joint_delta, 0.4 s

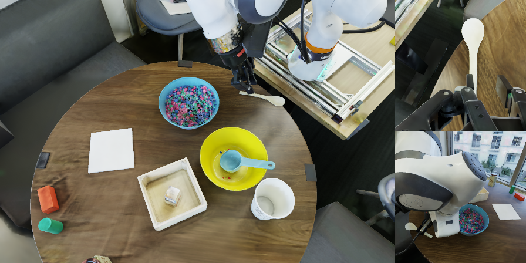R joints -6 -5 -7 -132 23 104 35, 409 3 58, -25 47 -85, 87 50 1, 34. Camera 857 247 677, -32 -34 -89, -74 67 1

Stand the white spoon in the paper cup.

R496495498487474516494501
